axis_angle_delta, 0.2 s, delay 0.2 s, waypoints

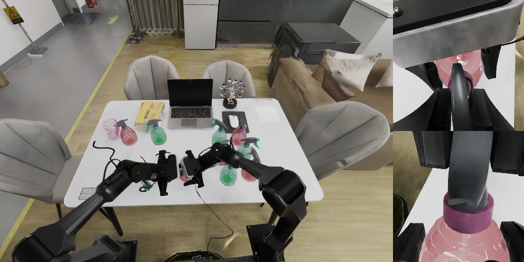R 264 36 142, -2 68 -73, 92 30 26, 65. L 239 69 211, 37 -52 -78, -91 -4 -40, 14. Camera -115 0 864, 66 -3 -75, -5 -100 0

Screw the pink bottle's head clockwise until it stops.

right position: 0.3 -0.1 0.0; rotation: 0.30 -0.23 -0.93 1.2; gripper: 4.5
left position: 0.0 0.1 -0.2; rotation: -0.27 0.56 0.78 1.8; gripper: 3.8
